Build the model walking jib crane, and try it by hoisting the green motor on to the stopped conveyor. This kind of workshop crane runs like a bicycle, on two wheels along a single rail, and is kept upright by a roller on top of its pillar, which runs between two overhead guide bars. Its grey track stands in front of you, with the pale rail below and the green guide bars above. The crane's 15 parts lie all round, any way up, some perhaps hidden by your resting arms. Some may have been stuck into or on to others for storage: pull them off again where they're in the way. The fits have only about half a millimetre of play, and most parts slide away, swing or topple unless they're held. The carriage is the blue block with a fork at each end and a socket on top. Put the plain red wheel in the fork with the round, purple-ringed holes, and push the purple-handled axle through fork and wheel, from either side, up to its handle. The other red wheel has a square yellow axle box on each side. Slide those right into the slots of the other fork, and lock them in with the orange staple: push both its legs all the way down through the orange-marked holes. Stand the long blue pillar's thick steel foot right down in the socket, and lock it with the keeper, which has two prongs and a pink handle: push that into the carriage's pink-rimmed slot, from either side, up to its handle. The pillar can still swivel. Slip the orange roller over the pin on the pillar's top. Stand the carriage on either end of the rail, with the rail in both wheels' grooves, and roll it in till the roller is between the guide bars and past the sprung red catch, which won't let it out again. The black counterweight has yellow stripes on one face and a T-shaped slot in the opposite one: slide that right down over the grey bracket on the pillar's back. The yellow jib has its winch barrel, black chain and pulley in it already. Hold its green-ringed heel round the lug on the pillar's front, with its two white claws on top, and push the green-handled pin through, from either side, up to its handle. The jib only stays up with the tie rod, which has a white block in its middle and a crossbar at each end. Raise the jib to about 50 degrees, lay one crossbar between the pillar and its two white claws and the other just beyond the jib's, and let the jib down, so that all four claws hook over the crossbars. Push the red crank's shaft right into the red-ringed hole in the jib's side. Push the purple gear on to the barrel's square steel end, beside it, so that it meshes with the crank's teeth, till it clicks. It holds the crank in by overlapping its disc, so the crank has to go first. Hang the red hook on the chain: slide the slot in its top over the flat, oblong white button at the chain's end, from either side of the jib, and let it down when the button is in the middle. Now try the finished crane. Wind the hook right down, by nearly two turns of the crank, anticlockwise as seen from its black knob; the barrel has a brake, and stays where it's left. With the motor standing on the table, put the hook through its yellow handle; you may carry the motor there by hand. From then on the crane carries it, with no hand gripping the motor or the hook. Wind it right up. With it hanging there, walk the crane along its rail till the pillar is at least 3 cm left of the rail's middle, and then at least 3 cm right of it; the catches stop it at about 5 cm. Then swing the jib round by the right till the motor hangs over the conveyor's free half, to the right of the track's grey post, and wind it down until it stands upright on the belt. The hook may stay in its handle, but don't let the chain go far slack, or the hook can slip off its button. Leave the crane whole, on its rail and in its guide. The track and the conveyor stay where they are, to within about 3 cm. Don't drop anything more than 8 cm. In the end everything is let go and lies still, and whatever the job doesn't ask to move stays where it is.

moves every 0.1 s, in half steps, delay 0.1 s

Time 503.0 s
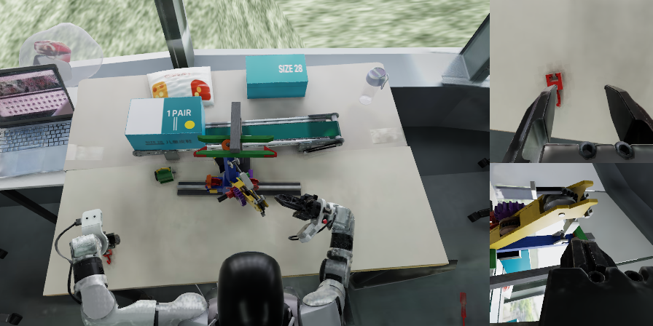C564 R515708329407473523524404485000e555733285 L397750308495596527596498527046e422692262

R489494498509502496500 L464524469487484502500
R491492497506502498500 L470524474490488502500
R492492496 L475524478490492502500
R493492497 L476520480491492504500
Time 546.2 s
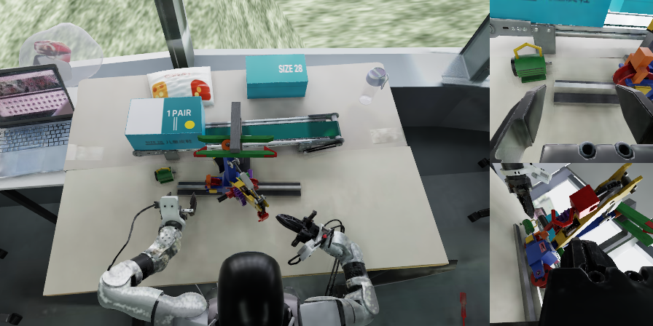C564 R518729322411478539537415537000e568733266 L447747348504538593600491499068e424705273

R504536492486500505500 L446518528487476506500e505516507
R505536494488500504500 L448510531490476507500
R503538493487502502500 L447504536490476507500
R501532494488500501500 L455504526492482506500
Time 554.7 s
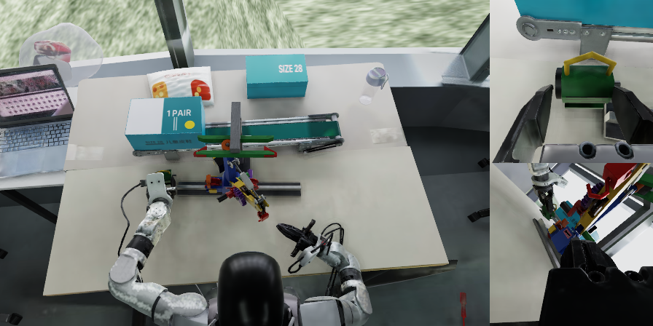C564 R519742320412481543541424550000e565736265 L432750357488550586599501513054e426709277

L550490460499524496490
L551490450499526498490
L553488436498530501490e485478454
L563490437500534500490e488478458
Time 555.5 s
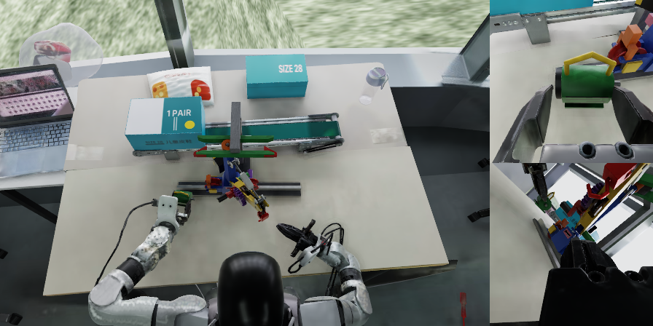C564 R519742320412481543541424550000e565736265 L448745340516550585598500482054e422700265

L553502451498530501490
L558506450498534501490
L563508447497538499490
L548508457496530501490
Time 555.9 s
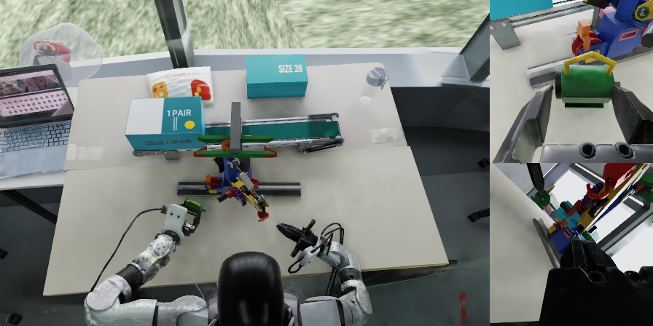C564 R519742320412481543541424550000e565736265 L458744332532550581593501463054e421696262

L551510457496532501490
L559512452496538501490
L570518447494544502490
L570520447494546502490
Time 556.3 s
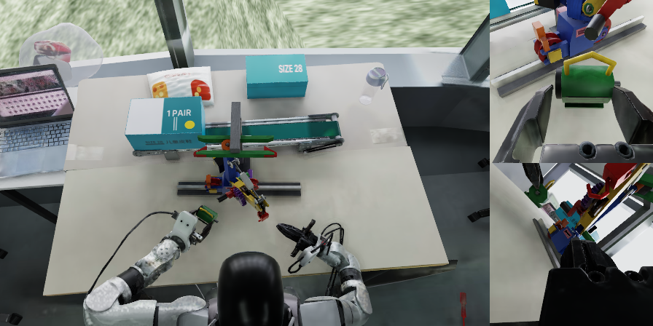C564 R519742320412481543541424550000e565736265 L468743326548549572583501444054e422696261

L570524454494546502490
L572524460497548502490
L570528471497546502490
L564532480495546503490
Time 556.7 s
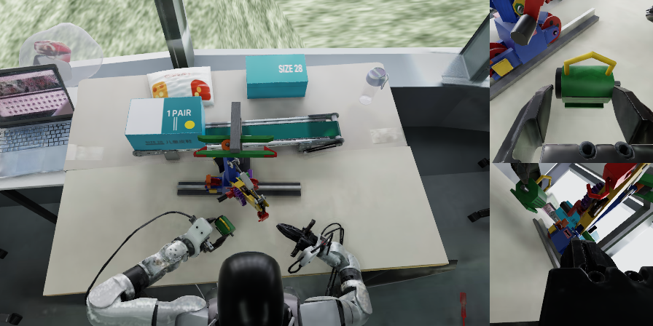C564 R519742320412481543541424550000e565736265 L481745319567550555564500423054e422700264

L557536487495542503490
L545536491496534505490
L536536492496528505490
L520528491495516503490
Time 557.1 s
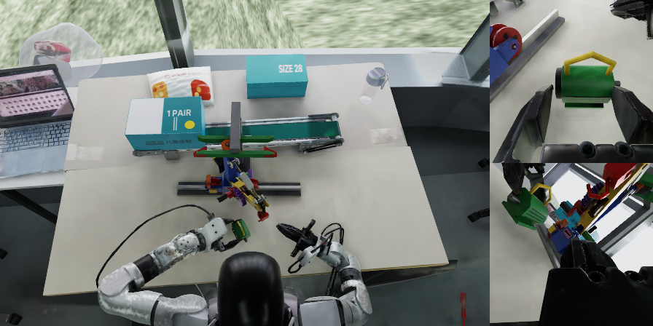C564 R519742320412481543541424550000e565736265 L493750317578551536541501409054e424708272

L513528494494510502490
L510528493496508501490
L512528492496508501490
L510524493497506499490
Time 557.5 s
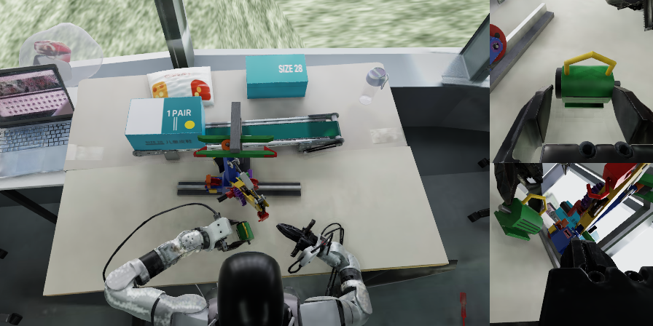C564 R519742320412481543541424550000e565736265 L494753317579552532537501407054e425711274

L509524492497506499490e507526500
L510524493497506499490e507526500
L509520496497506499490
L508514497
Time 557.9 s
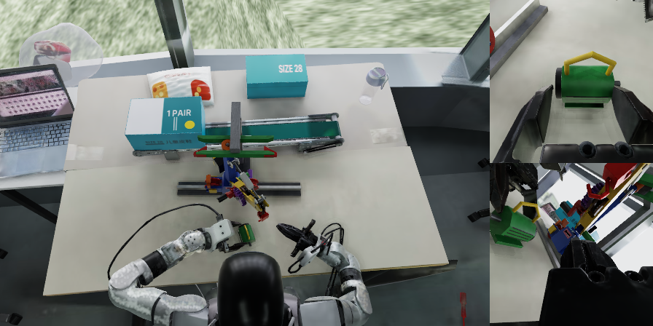C564 R519742320412481543541424550000e565736265 L496757317580552529533501406054e426715275

L505510494
L506506491
L506506491
L506506491
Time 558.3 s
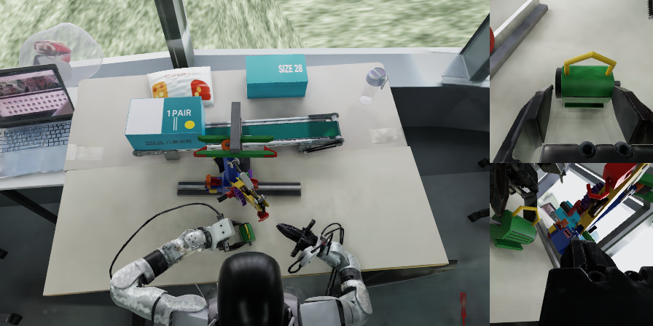C564 R519742320412481543541424550000e565736265 L495757318580552529533501406054e427715275

L506506491
L508506490
L508506490
L504504492
L503504493
L503504493
L503504493
L503504493
L504504495
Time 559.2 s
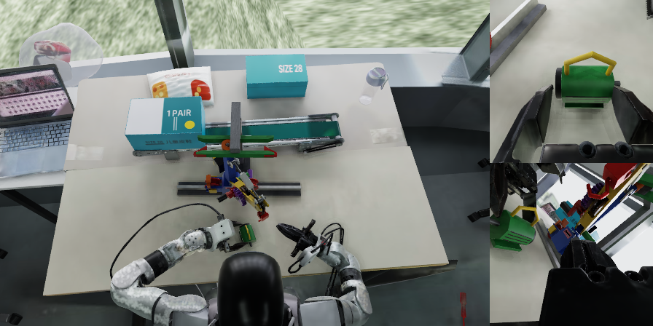C564 R519742320412481543541424550000e565736265 L496757317581552528533500405054e427716275

L504502495
L504502495
L502502496
L502502496
L502502496
L502502496
L502502496
L502502496
L502502496
L502502496
L502502496
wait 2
L502502499
L500506500
L500508500
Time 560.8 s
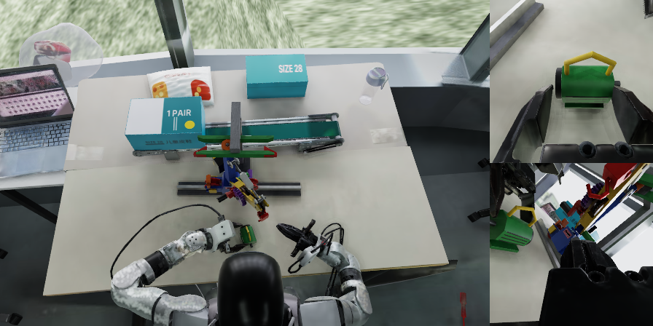C564 R519742320412481543541424550000e565736265 L496758316581552527532499405054e427716275

L498508504
L498506504
L498508501
L498506501
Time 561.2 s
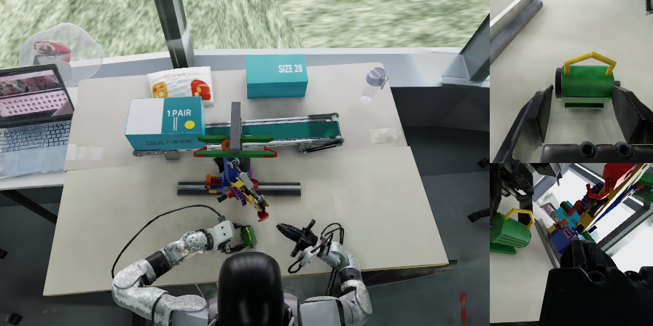C564 R519742320412481543541424550000e565736265 L497759316581552527532499405054e427717275

hold
L497502502
L497502502
L498502504
L498502504
L497502502
L497502502
L497502502
L497502502
L497502502
L497502502
L497502502
hold
